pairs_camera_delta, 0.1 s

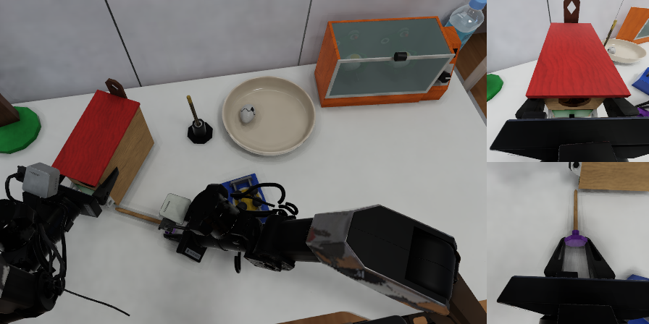R -135 125 669, -77 5 63, 31 -85 43, 36. L -278 9 642, 33 -74 58, 94 29 -16, 84. Camera 673, 0 -45 -89

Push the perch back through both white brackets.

R: position x=+0 y=+0 z=+0 rotation rx=+0.0 ry=+0.1 rz=-0.1 grip=-6 | L: position x=+0 y=+0 z=+0 grip=-34
